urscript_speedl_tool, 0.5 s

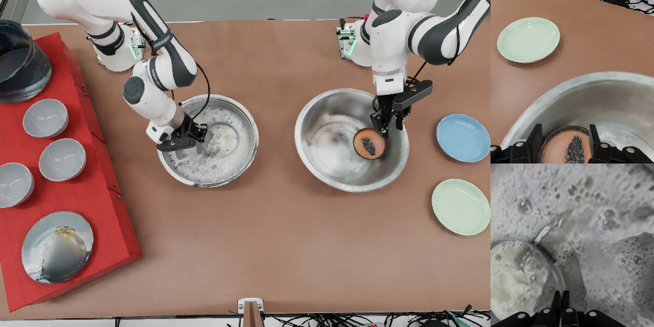R -166 961 426, 34 94 2, -94 34 -3, 5. L 464 850 402, 32 79 -53, -87 1 -50, 54. Camera 1046, -1 95 33, 100 1 0

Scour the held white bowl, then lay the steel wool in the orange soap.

speedl(in_tool([0.000, 0.010, 0.027, 0.00, 0.00, 0.00]), a=5) # right
rq_move(254) # right
speedl(in_tool([0.028, -0.011, -0.048, -0.01, 0.00, -0.01]), a=5) # left
rq_move(99) # left
